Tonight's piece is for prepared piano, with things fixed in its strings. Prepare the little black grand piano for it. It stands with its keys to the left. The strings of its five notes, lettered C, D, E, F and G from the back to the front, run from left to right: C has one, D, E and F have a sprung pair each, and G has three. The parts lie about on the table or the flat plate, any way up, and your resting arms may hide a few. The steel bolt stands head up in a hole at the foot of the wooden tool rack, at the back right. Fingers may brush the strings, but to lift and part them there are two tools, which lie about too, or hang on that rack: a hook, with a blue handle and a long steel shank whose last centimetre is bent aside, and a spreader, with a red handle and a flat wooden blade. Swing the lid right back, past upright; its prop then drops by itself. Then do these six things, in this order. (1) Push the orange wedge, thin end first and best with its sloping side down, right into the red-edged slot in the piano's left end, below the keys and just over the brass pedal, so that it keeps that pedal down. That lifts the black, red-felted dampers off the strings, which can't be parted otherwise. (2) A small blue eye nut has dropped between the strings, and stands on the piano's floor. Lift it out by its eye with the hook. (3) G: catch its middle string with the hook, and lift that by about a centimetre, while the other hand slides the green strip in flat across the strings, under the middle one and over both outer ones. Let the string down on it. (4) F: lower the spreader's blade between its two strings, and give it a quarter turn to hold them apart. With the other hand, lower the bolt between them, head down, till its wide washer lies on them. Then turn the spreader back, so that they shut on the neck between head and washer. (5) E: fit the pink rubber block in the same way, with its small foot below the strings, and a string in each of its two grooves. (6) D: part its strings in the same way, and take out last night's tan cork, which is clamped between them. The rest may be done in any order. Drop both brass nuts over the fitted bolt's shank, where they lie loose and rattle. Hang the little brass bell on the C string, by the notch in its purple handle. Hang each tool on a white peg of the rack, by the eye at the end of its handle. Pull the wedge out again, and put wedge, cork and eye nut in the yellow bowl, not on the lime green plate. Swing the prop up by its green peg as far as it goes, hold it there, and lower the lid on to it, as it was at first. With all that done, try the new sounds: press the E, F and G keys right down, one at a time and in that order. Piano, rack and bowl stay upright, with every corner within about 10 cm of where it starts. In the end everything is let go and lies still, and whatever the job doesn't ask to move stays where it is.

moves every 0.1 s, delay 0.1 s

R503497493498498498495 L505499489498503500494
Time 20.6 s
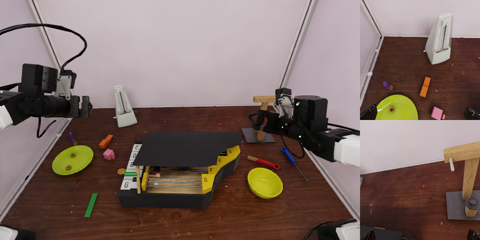C538 R573604384472539588594529516095 L412593385498558582600500502095

R505494486495497495495 L509497478495506501494
R508488477493495492486 L513495464492508501483
R509478472492493490489 L516491454492511501487
R509473470492491489493 L518487450491512501491
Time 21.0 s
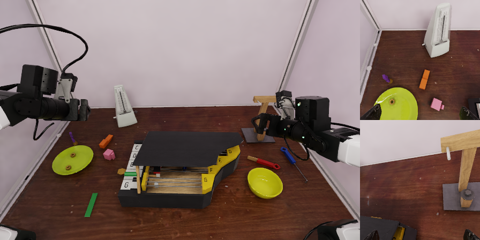C538 R575604380473547584595525516081 L414594378502564577600501497077

R506481476493493491500 L512487463494509501500
R506490474491492491490 L512487463493509501488
R506493471489492490490 L513488461492509501488
R509487467489491489493 L516487454491511501492
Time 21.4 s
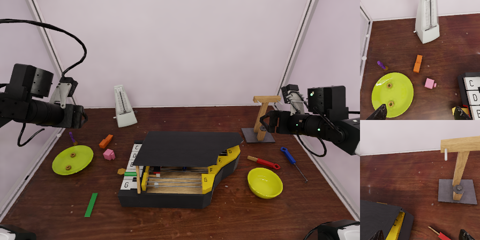C538 R578600373473556578596519520071 L418593367507570571599501489066

R506483474493492491500 L512485463495509500500
R506484472493492491491 L510485462495508500495
R506488470491492491491 L509486460493507500495
R508487467489491490494 L513484454492509500500
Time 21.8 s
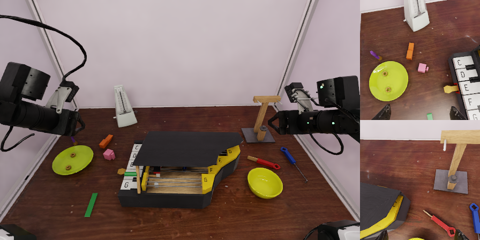C538 R581595365474565571596511526063 L423590355514576564597501477061

R507486473492493492500 L510484462494507499500
R508487471491492490500 L505486466495504499500
R508489470490492490500 L502488472495502499500
R510487470490493489500 L503489475496502499500
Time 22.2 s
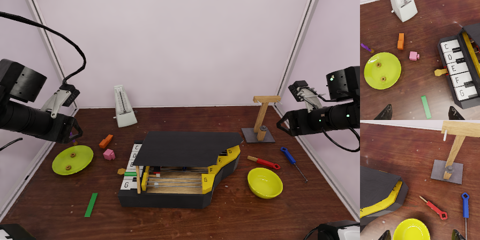C538 R583591359475571566595505530063 L426588346518579559596500471061

R510489473491494490500 L502488478497502498500
R507496480492495493500 L500490485
R507498482492496494500 L499492491
R507496486494497494500 L500494497500499499500
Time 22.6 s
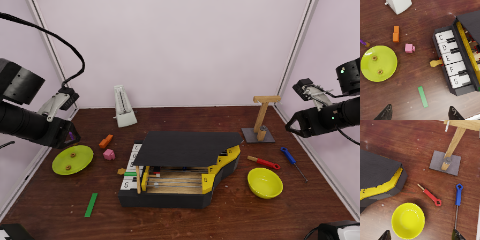C538 R585588353478577559594501534063 L426587342519581555595499469061

R506493487495497495500 L501495499
R506492488497497495500 L502497500
R506492489497498495500 L502498501500500499500
R505494492497498496500 L502498501
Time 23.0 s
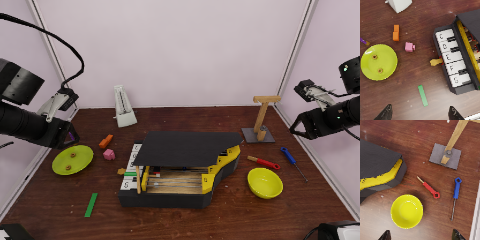C538 R587587350479581555593499537063 L426587341519581555595499469061

R501497494498498498500 L502498501
R498500496499499500500 L502497501
R498500497 L501497501
R499500498 L501497501
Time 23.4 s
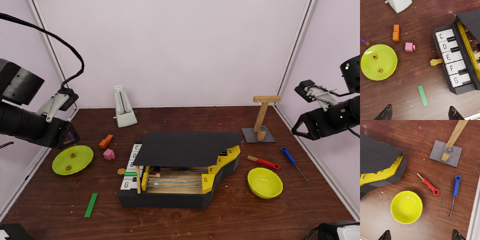C538 R587587349479581555593498538063 L426587341519581555595499469061

R500500498 L501496500
R501500498 L501497501
R501500498 L501497501
R501500498 L501497501
R500500498 L501497501
R500500498 L501497501
R500500498 L501496501
R501500498 L501496501
L501496500
L500496500
L500496500
L501496500
L501497501
R496501498502497499500 L498504509
R493502497505494499500 L495512518500498500500
R489503497508491499500 L493522527
R486501499512488499500 L492530534
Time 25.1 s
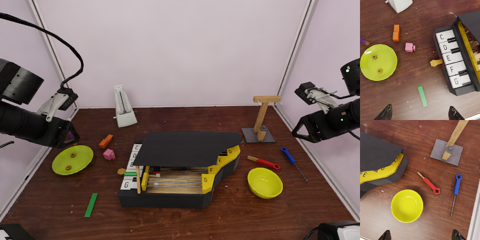C538 R586589347478580555591497541063 L424591345517582554596498472061

R484498502515486498500 L494533538500502501500
R486496505513489499500 L498521531502504500500
R485495506513488499500 L499519532503504499500
R484495507514488500500 L498520533503504499500
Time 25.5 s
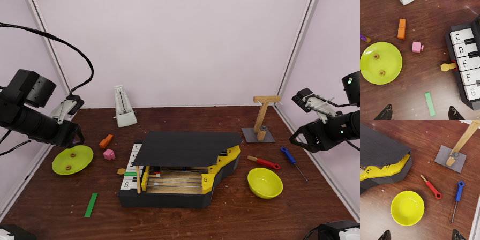C538 R584590345474576560588492547063 L422600353515585551596499473061

R482498506515486499500 L495525536503503499500
R484496505512488500500 L497521529502503500500
R483493505513487500500 L497523530502503500500
R483493505514487500500 L496521532503503500500
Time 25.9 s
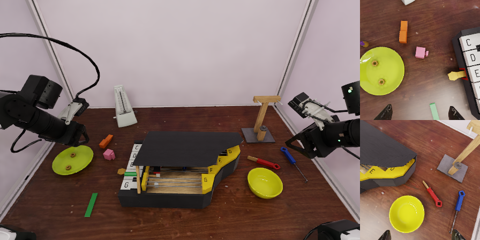C538 R581591345469569566583485554063 L420608362516585550596499473061

R481496503515485500500 L493527537502502500500
R483495503512487500500 L494523529
R483493505513487500500 L495523530502503500500
R481492504514487500500 L495522531503503499500
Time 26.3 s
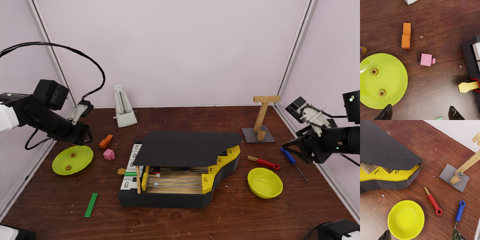C538 R579592344464564568578480559063 L418615369515586548596499473061

R479495503515485500500 L492527536502502499500
R482494503513487500500 L494524528
R483492503514488501500 L494524528
R483491503515487500500 L494522530503502500500
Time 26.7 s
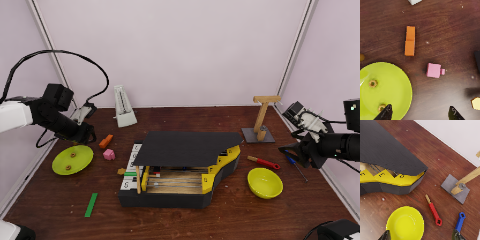C538 R576594344459558570572473564063 L415623377515587547596498473061

R480494501516485500500 L491527535502502500500
R483492502513487500500 L492523528
R482492502514487500500 L494521529503502500500
R480491501515485500500 L496516533505502500500
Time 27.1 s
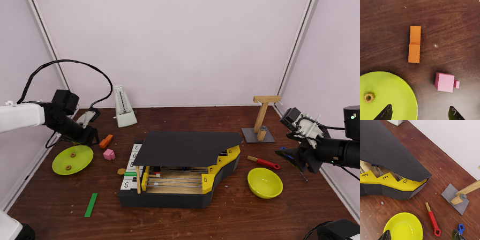C538 R573595343453552571565466568063 L413633383514589544596498474061

R479493499516485500500 L496517536506502500500
R477493498519482500500 L498519532505502500500
R475493498521480500500 L502515527505502499500
R473493497523478500500 L503503521506502499500
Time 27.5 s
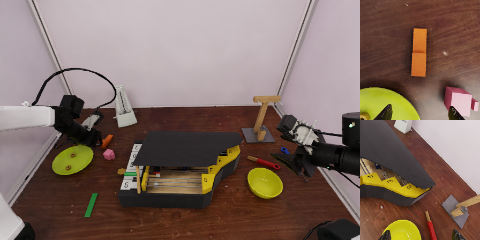C538 R569597342445544570556457571063 L412642390514589543596498473061

R471492496524477500500 L502496517506502499500
R470490495525477500500 L502492513506502499500
R470489494526476500500 L502491511506502499500
R471489494526477500500 L502491510505502499500
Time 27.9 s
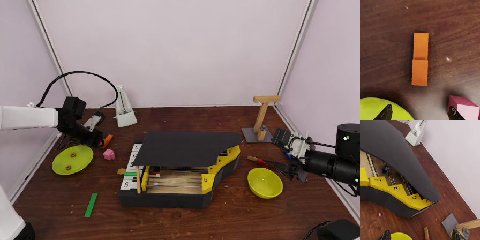C538 R563601341433534566542445572063 L412643392514588545596498473061

R472488493527477500500 L501492509504502499500
R472488492527476500500 L501493508504502499500
R471488491527476500500 L501493508504502499500
R472489490527476500500 L501493507503502499500
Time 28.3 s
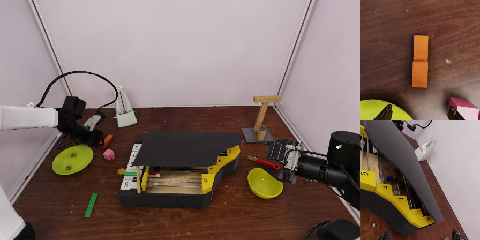C538 R556602340420522556527429565063 L412643392514588545596498473061

R472491490526476499500 L501493507503502499500
R472493490526476499500 L501493507503502499500
R473493489526476499500 L501493507503502500500
R473494488526476500500 L500493507503502500500
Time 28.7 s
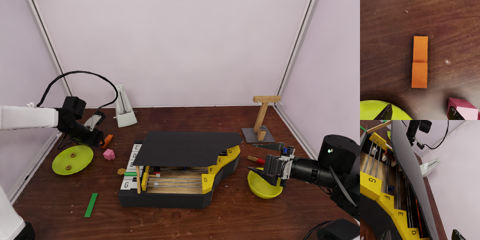C538 R550604339412516545515419557063 L412643392514588545596498473061

R474494487527476500500 L500493507503502500500
R472492490525479501500 L500493507503502500500
R472491492522482501500 L500493507503502500500
R473490493519485502500 L500493507503501500500
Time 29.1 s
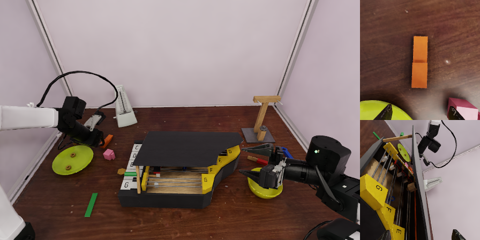C538 R543606338406511531504411544063 L412643392514588545596499473061

R479490495516489502500 L501494506503501499500
R483489497513493503500 L500495505
R486489498510495502500 L500496505
R487489499508497503500 L500496505
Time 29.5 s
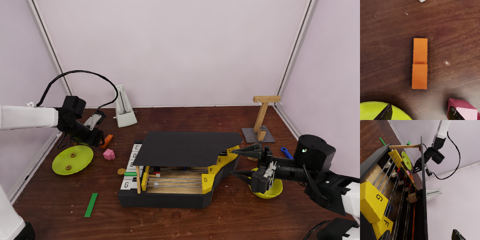C538 R538607337403509524500407537063 L413642393514588546596499472061

R488491501506498502500 L500496505
R488492503505499502500 L500496505
R488491504504500502500 L500496505
R490490504504500502500 L500496505
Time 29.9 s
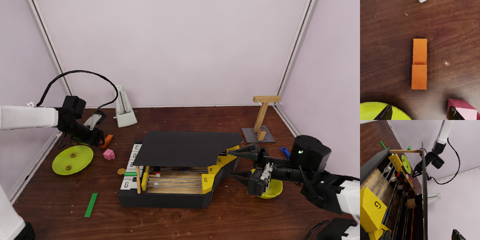C538 R535608336403509521499407536063 L413642393515587546596498472061

R493488504504500502500 L499496504
R495487504504500502500 L499497503
R496487503504500502500 L499498502
R496486503504500502500 L499498502
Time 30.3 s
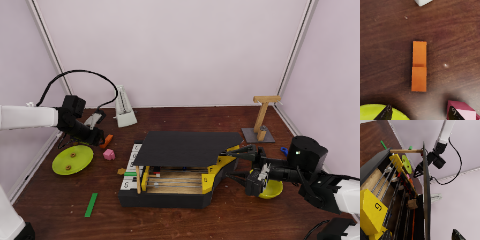C538 R535608337403509522499407536063 L413642393515587547596498472061

R495487503504500502500 L499498502
R495487503504500502500 L499498501
R495487503504500502500 L499498501
R495486502504500502500 L499498501
R495486502504499502500 L499498501
R496486502504499502500 L499498501
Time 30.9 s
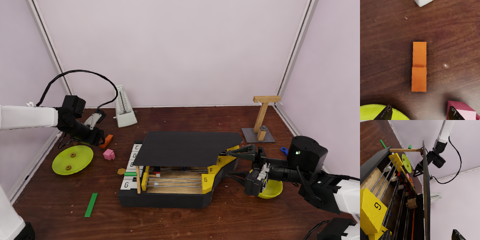C538 R535608337403509522499407536063 L413642393516587547596498472061

R496486502504499502500 L499498501
R496487502504499502500 L499498501
R496487502504499502500
R496487502504499502500
R496487502504499502500
R496487502504499502500
R496488502504499502500
R497492501503499502500
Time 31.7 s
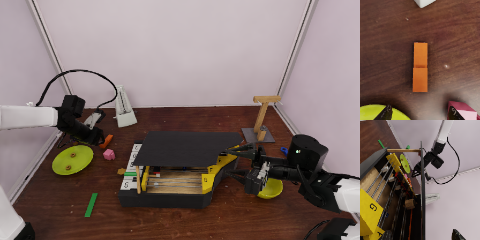C538 R534605337403507523501406534063 L413641394515587547596498472061

R498497499
R498499499
R499500498
R499500498
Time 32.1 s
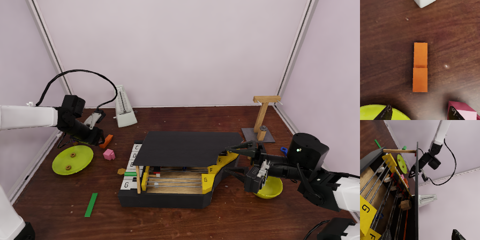C538 R534605338403506523502405532063 L413641394515587547596498472061

R499501498
R499501498
R495501499
R491502500
R484503502
R481501504
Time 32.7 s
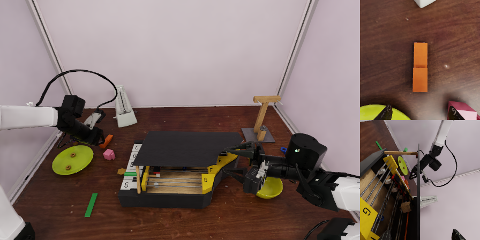C538 R531606337402507520500406533063 L413641394515587547596498472061

R484498505
R486496506501503502500
R488495506501503502500
R488496506500503502500
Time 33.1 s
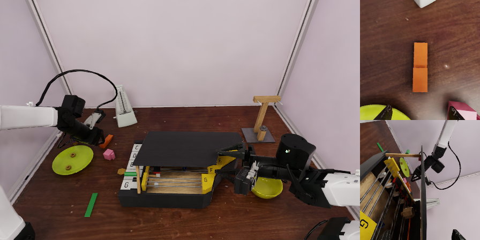C538 R526607337402507520500405533063 L413641394515587547596498472061

R490497506
R492497505
R492497505
R491497504
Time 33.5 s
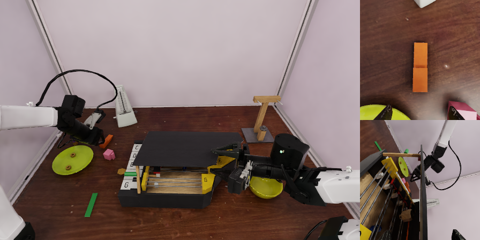C538 R523607338402507521500405532063 L413641394515587547596498472061

R492497504
R494497503
R497497502
R499497502
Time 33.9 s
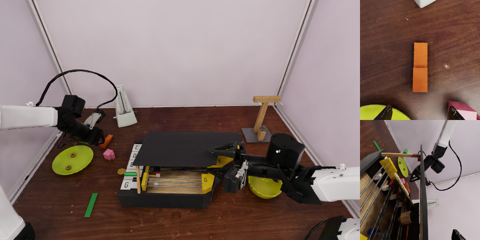C538 R522607339403507521500405532063 L413641394515587547596498472061

R499497502
R499498502
R499498501
R499498502
R499498501
R499498501
R499498501
R499498501
R499498501
R499498501
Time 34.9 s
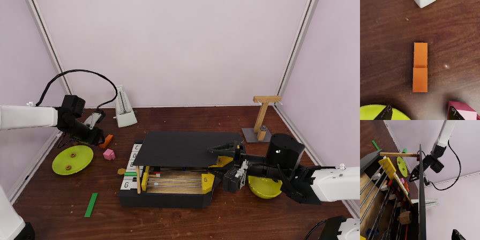C538 R522606339403506522501405532063 L413641394515587547596498472061

R499498501
hold
hold
hold
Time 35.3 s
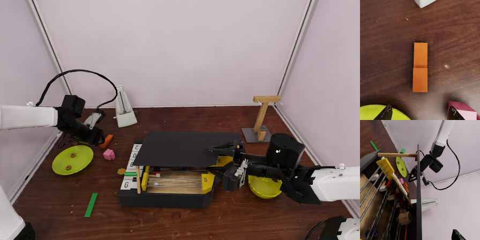C538 R521606339403506522502406533063 L413641394515587547596498472061

hold
R500501500500500499460
R500501500500500499460
R500501500500500500461
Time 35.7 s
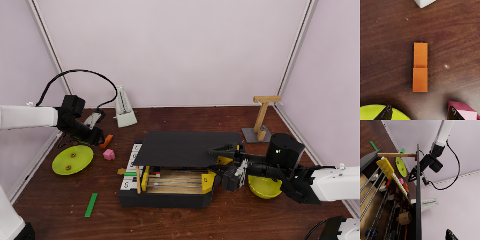C538 R521606339403506523502406533022 L413641394515587547596498472061

R501502499500500499487
R501502499500500499492
R501502499
R501502499
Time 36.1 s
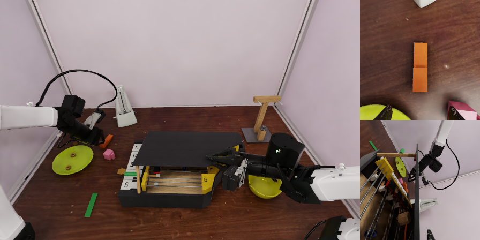C538 R521606339403506523502406533012 L413641394515587547596498472061

R501502499
R502496503497499500500
R502490506493498500500
R503478512486496502500
R503468516480494504500
R505460520477494505500
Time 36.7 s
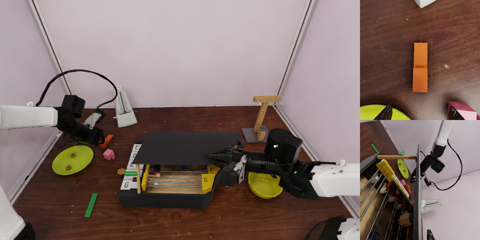C538 R520602341402508519501409542012 L413641394515587547596498472061

R505460522474493506500
R505464524473493505500
R504468525472492505500
R504471526471492506500
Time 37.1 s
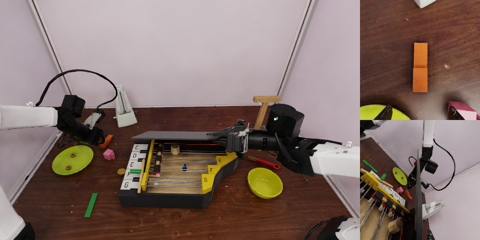C538 R521590350401506513503421561012 L413641394515587547596498472061

R504473527471492506500
R505475529471493506500
R505475531471493506500
R505477533471494507500
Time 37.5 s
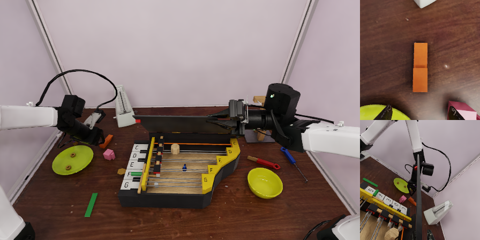C538 R521581359400503506503439579012 L413641394515587547596498472061

R506479535471494507500
R506481537472495508500
R507482540472496508500
R507485541472498508500
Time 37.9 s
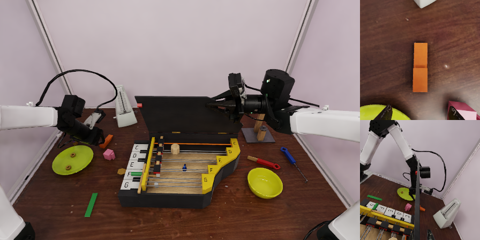C538 R521576370400498502502463593012 L413641394515587547596498472061

R508487543472498508500
R508491544472499509500
R508493546473499509500
R509496546472500509500
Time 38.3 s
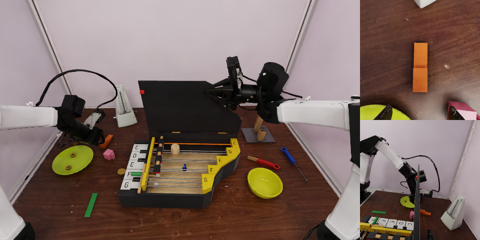C538 R521573384401490501502491600012 L413641394515587547596498472061

R509499546472500509500
R510502545472501509500
R510504546472502509500
R510505541475503507500
